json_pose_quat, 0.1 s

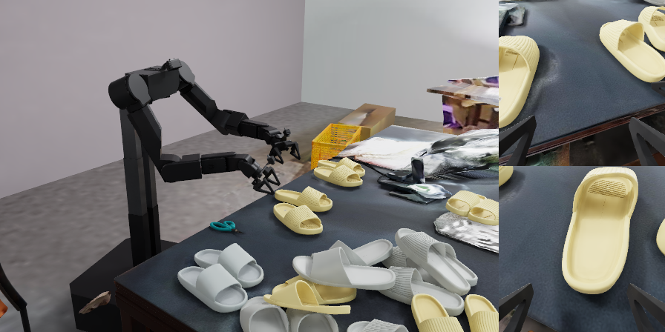R 563 -8 42, 80 5 -60, 5 -100 -2, 99. L 571 212 99, 71 -49 -50, -57 -82 0, 100. Camera 1077 -1726 795, -32 88 -34, 94 34 0
{"right": {"position": [0.563, -0.008, 0.042], "rotation": [0.020, -0.894, -0.018, -0.447], "gripper": 0.099}, "left": {"position": [0.571, 0.212, 0.099], "rotation": [0.150, 0.827, -0.258, 0.477], "gripper": 0.100}}

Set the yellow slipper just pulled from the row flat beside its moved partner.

{"right": {"position": [0.573, -0.017, 0.053], "rotation": [0.012, -0.888, -0.017, -0.459], "gripper": 0.100}, "left": {"rotation": [0.149, 0.828, -0.258, 0.474]}}
